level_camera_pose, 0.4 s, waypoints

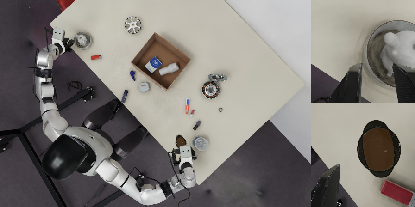R 126 1093 -170, -9 79 61, 99 2 13, 76. L -428 1108 369, 26 75 61, 95 -9 -29, 26. Camera 1186, 0 100 5, 100 0 0
R531773207491579561599502513076 L393777342526575561595491471026

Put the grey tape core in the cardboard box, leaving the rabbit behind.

R532784212494577564600502508076 L394785344507578563600494496021
